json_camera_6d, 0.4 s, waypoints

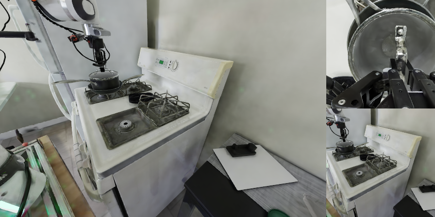R -367 -237 676, -5 84 54, -36 -51 78, 15. Camera 353, 5 -85 -53
{"arm": {"position": [-0.367, -0.237, 0.676], "rotation": [-0.931, 0.158, -0.329, -0.362, -0.513, 0.778], "gripper": 0.015}}

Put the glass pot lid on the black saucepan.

{"arm": {"position": [-0.366, -0.237, 0.678], "rotation": [-0.930, 0.160, -0.330, -0.364, -0.513, 0.777], "gripper": 0.000}}
